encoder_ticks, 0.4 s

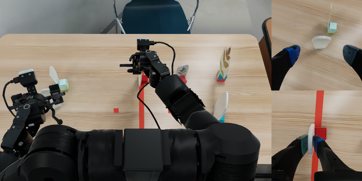R joints 49 -9 -37 30 33 -21 -46, 432 -13 97, 43 8 -90, 5 -100 -7, 5. L joints 27 -53 -8 111 -54 30 34, 282 325 187, 68 23 -70, 31 -95 -1, 73. Camera -105 11 940, 46 0 -89, -1 -100 0
2607,1946,1627,2392,2419,1804,1519,5,2351,1441,1958,3306,1433,2387,2438,73

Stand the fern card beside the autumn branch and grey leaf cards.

2611,1951,1608,2422,2430,1792,1492,0,2349,1460,1945,3313,1449,2379,2456,74
